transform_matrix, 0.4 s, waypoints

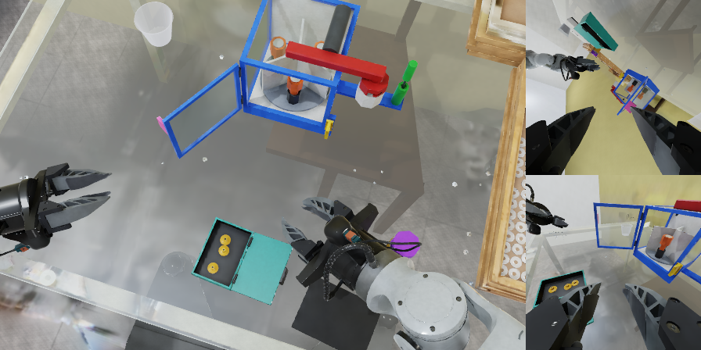R 330 -34 89, 43 76 -48, 88 -48 3, 38. L 278 259 124, 55 -83 -2, 68 46 -58, 54. Camera 123 -42 834, 32 10 -94, 30 -95 0
right matrix: 0.207 0.878 0.431 0.330 0.438 -0.477 0.762 -0.034 0.875 0.031 -0.483 0.089; gripper: 0.038
left matrix: -0.490 0.676 0.551 0.278 -0.303 0.461 -0.834 0.259 -0.818 -0.575 -0.021 0.124; gripper: 0.054

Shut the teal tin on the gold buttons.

right matrix: 0.036 0.997 0.065 0.245 0.541 -0.074 0.838 -0.066 0.840 0.005 -0.542 0.045
left matrix: -0.488 0.676 0.552 0.278 -0.304 0.461 -0.834 0.259 -0.818 -0.575 -0.020 0.124; gripper: 0.056
